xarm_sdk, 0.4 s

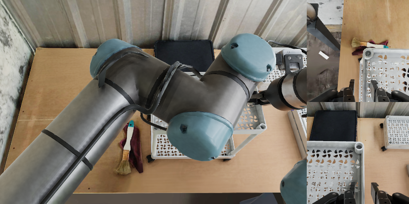R 413 -254 302, 34 -1 -94, -2 -100 0, 32. L 335 -35 298, 0 21 -98, 100 -2 0, 32. Camera 120 52 878, 46 -3 -89, -3 -100 2
right.set_servo_cartesian([413.4, -254.2, 302.0, 179.9, -20.0, -1.0])
right.set_gripper_position(308)
left.set_servo_cartesian([335.3, -35.4, 297.6, -179.7, -12.1, 88.8])
left.set_gripper_position(311)

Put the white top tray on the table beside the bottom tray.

right.set_servo_cartesian([414.0, -253.8, 331.3, 179.9, -19.9, -1.1])
right.set_gripper_position(309)
left.set_servo_cartesian([336.1, -36.2, 328.2, -179.9, -12.1, 88.8])
left.set_gripper_position(309)
